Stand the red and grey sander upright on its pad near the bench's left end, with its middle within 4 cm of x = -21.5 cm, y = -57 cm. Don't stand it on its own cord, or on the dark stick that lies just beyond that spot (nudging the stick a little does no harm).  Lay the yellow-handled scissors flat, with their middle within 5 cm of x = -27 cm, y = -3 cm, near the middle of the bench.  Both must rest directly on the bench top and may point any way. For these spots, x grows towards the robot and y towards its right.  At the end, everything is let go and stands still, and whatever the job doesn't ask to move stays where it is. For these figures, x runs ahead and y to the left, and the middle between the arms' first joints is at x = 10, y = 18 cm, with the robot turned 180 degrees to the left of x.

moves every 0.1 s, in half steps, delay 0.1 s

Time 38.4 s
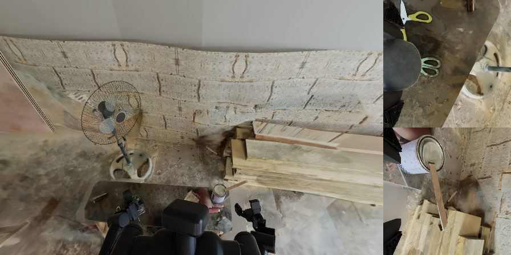C547 R586808364486557581598498519083e565760235 L392830369473583549588500547071e395755259

L417486507502494502490
L436484511504494502490
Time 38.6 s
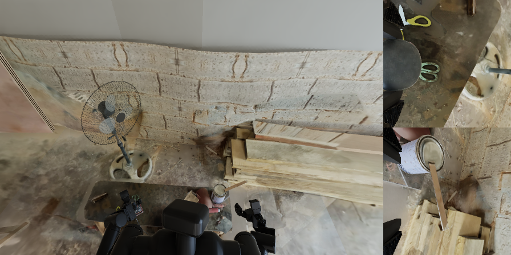C547 R586808364486557581598498519083e565760235 L386831368473583549588500548071e394754259

L444486512
L436488511504498500490
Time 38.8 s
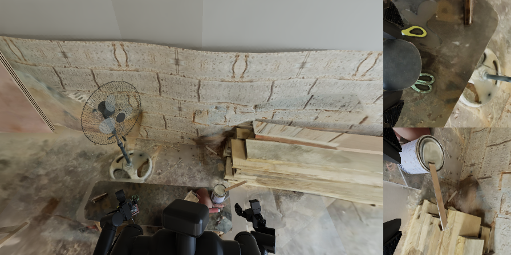C547 R586808364486557581598498519083e565760235 L380831369472583548587500550071e392752259

L413484508504494504490
L436482511504494502490
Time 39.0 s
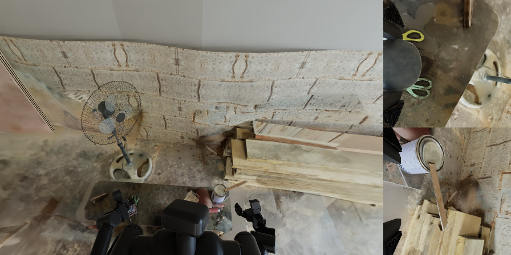C547 R586808364486557581598498519083e565760235 L374831368472583548586500550071e390751260

L443484510
L434486511504496500490
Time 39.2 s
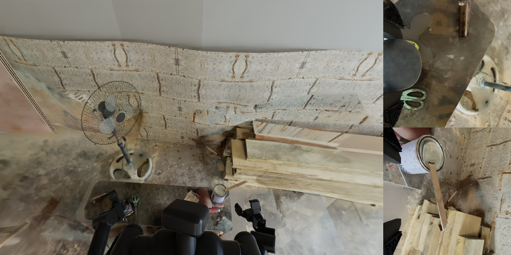C547 R586808364486557581598498519083e565760235 L368831368471583548586500552071e388750260

L414484511504494504490e487492513
L438482511504496504490e495498511
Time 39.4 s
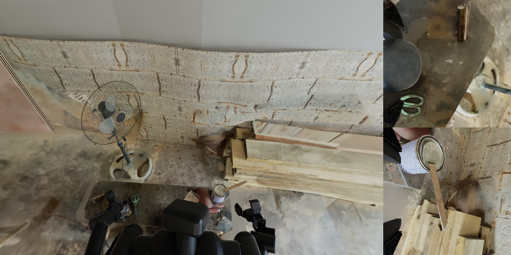C547 R586808364486557581598498519083e565760235 L362831367471583547585500553071e387749261

L444480516504496502490
L434482517504496500490
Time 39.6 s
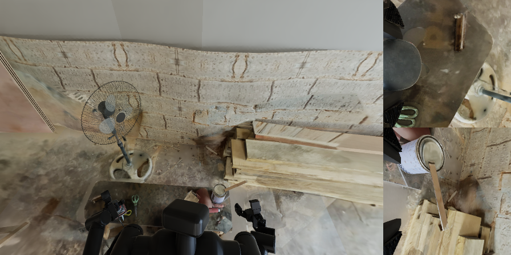C547 R586808364486557581598498519083e565760235 L357831367470583546584501554071e386748262

L414482513504494502490
L436480515506496503490
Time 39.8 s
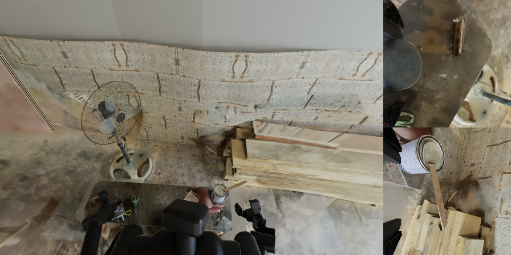C547 R586808364486557581598498519083e565760235 L351832367470584546584500555071e385747263

L440480515506496503490
L432482515506496503490
